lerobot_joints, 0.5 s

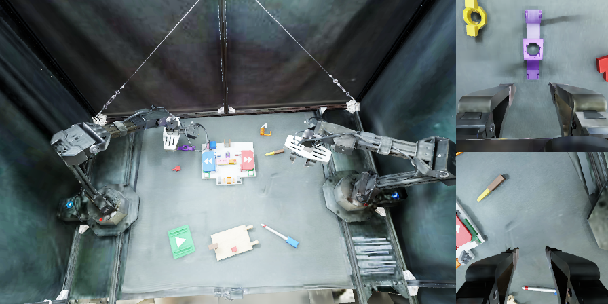R joints -27 -23 36 2 75 92, 95 -253 159, 1 3 -100, -48 -88 -3, 33. L joints 48 13 23 1 55 51, 265 230 35, -1 0 -100, -100 9 1, 41. Camera -269 8 1036, 44 -1 -90, -5 -100 -2
{"right_j1.pos": -27.4, "right_j2.pos": -23.3, "right_j3.pos": 35.8, "right_j4.pos": 1.6, "right_j5.pos": 75.0, "right_j6.pos": 91.8, "right_grip.pos": 51, "left_j1.pos": 47.5, "left_j2.pos": 12.8, "left_j3.pos": 23.3, "left_j4.pos": 0.6, "left_j5.pos": 54.9, "left_j6.pos": 50.7, "left_grip.pos": 62}

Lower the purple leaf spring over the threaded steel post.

{"right_j1.pos": -26.9, "right_j2.pos": -22.0, "right_j3.pos": 36.0, "right_j4.pos": 1.0, "right_j5.pos": 75.4, "right_j6.pos": 92.1, "right_grip.pos": 52, "left_j1.pos": 47.0, "left_j2.pos": 14.1, "left_j3.pos": 24.5, "left_j4.pos": 0.4, "left_j5.pos": 52.4, "left_j6.pos": 50.4, "left_grip.pos": 64}
